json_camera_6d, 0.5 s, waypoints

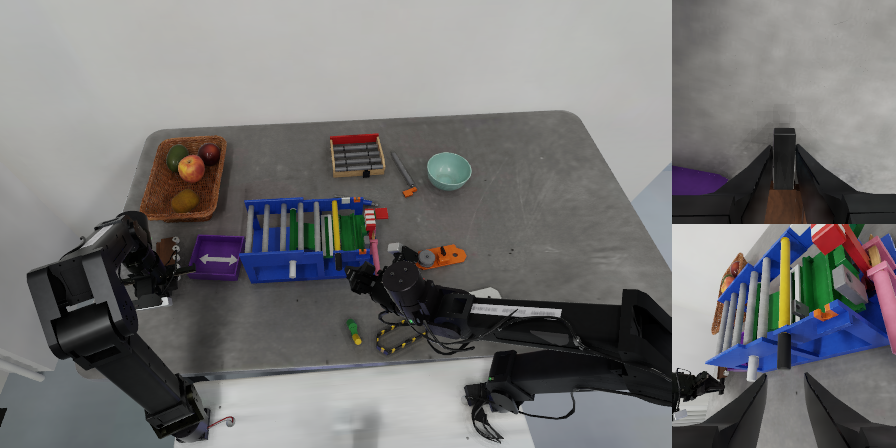R 37 102 806, -59 -26 76, 66 38 65, 28. L -399 159 908, -5 58 81, -96 18 -19, 16. Camera 865, -1 -57 -82
{"right": {"position": [0.037, 0.102, 0.806], "rotation": [0.456, -0.889, 0.051, 0.663, 0.378, 0.646], "gripper": 0.028}, "left": {"position": [-0.399, 0.159, 0.908], "rotation": [0.260, 0.793, -0.551, -0.964, 0.182, -0.193], "gripper": 0.016}}

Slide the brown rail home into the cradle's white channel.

{"right": {"position": [0.037, 0.102, 0.806], "rotation": [0.457, -0.888, 0.058, 0.661, 0.382, 0.645], "gripper": 0.028}, "left": {"position": [-0.408, 0.097, 0.848], "rotation": [0.104, 0.844, -0.525, -0.988, 0.025, -0.155], "gripper": 0.000}}
